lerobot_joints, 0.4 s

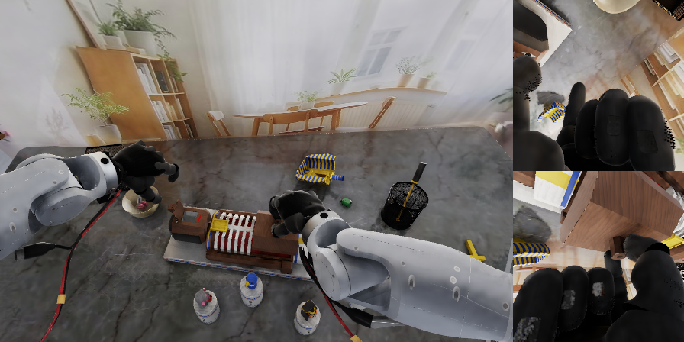R joints -45 -43 7 -106 -20 38 -6, 462 -51 119, 10 63 -77, -99 16 0, 12, tips -6 -139 213, 3 -149 191, -6 -114 116, 1 -118 100, 4 -112 83. L joints 41 -32 -23 -88 45 -12 -5, 534 208 156, -9 -24 -97, 94 -34 0, 43, tips -24 140 199, -14 189 192, -14 134 98, -5 130 90, 3 129 80. Camera 93 -19 711, 66 1 -75, -1 -100 -2
{"right_j1.pos": -45.4, "right_j2.pos": -43.3, "right_j3.pos": 6.8, "right_j4.pos": -105.5, "right_j5.pos": -19.9, "right_j6.pos": 38.4, "right_j7.pos": -6.2, "right_grip.pos": 12, "right_thumb_x.pos": -6.4, "right_thumb_y.pos": -138.6, "right_thumb_z.pos": 212.5, "right_index_x.pos": 3.3, "right_index_y.pos": -149.2, "right_index_z.pos": 191.3, "right_middle_x.pos": -6.1, "right_middle_y.pos": -114.4, "right_middle_z.pos": 115.7, "right_ring_x.pos": 1.1, "right_ring_y.pos": -117.7, "right_ring_z.pos": 99.9, "right_little_x.pos": 4.0, "right_little_y.pos": -112.4, "right_little_z.pos": 83.1, "left_j1.pos": 41.4, "left_j2.pos": -32.3, "left_j3.pos": -23.4, "left_j4.pos": -88.3, "left_j5.pos": 45.2, "left_j6.pos": -11.9, "left_j7.pos": -5.4, "left_grip.pos": 47, "left_thumb_x.pos": -24.4, "left_thumb_y.pos": 140.4, "left_thumb_z.pos": 198.8, "left_index_x.pos": -14.0, "left_index_y.pos": 189.1, "left_index_z.pos": 191.8, "left_middle_x.pos": -13.6, "left_middle_y.pos": 134.2, "left_middle_z.pos": 98.0, "left_ring_x.pos": -4.9, "left_ring_y.pos": 129.6, "left_ring_z.pos": 90.4, "left_little_x.pos": 3.1, "left_little_y.pos": 128.5, "left_little_z.pos": 80.1}

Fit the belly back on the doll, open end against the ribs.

{"right_j1.pos": -45.2, "right_j2.pos": -43.2, "right_j3.pos": 7.0, "right_j4.pos": -105.6, "right_j5.pos": -19.7, "right_j6.pos": 38.4, "right_j7.pos": -6.1, "right_grip.pos": 0, "right_thumb_x.pos": -6.5, "right_thumb_y.pos": -138.9, "right_thumb_z.pos": 212.5, "right_index_x.pos": 3.3, "right_index_y.pos": -149.3, "right_index_z.pos": 191.4, "right_middle_x.pos": -5.9, "right_middle_y.pos": -114.4, "right_middle_z.pos": 116.0, "right_ring_x.pos": 1.0, "right_ring_y.pos": -117.7, "right_ring_z.pos": 99.8, "right_little_x.pos": 3.9, "right_little_y.pos": -112.5, "right_little_z.pos": 82.9, "left_j1.pos": 41.4, "left_j2.pos": -32.3, "left_j3.pos": -23.4, "left_j4.pos": -88.3, "left_j5.pos": 45.2, "left_j6.pos": -11.9, "left_j7.pos": -5.4, "left_grip.pos": 46, "left_thumb_x.pos": -24.5, "left_thumb_y.pos": 140.1, "left_thumb_z.pos": 198.9, "left_index_x.pos": -14.2, "left_index_y.pos": 189.4, "left_index_z.pos": 191.9, "left_middle_x.pos": -13.5, "left_middle_y.pos": 134.2, "left_middle_z.pos": 98.1, "left_ring_x.pos": -4.9, "left_ring_y.pos": 129.6, "left_ring_z.pos": 90.4, "left_little_x.pos": 3.1, "left_little_y.pos": 128.5, "left_little_z.pos": 80.1}
